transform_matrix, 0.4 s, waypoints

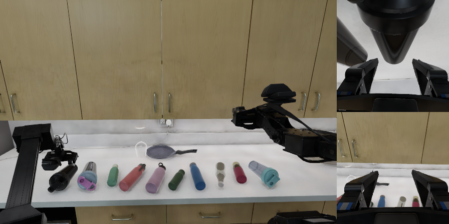R 301 -295 474, 100 -2 8, -2 -100 4, 68. L 645 516 87, 46 8 -88, -1 100 8, 68. Camera -286 13 627, 96 -7 -25, -7 -100 0
right matrix: -0.077 -0.019 0.997 0.301 0.040 -0.999 -0.016 -0.295 0.996 0.039 0.077 0.474; gripper: 0.068
left matrix: -0.886 -0.011 0.464 0.645 0.029 0.997 0.078 0.516 -0.463 0.082 -0.882 0.087; gripper: 0.068

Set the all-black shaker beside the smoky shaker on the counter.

right matrix: -0.077 -0.019 0.997 0.301 0.040 -0.999 -0.016 -0.295 0.996 0.038 0.078 0.474
left matrix: -0.894 -0.010 0.447 0.647 0.027 0.997 0.075 0.515 -0.447 0.079 -0.891 0.063
